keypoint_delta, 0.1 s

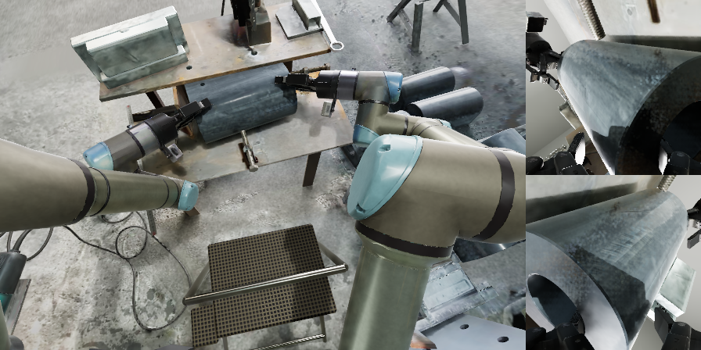R 22 590 604, -93 20 32, -34 -77 -53, 70. L -204 589 518, 65 25 72, -56 80 23, 71. Camera 730, -5 89 45, 100 5 0

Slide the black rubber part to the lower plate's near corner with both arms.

R501500498501503503498496498 L500500500503496499498503501
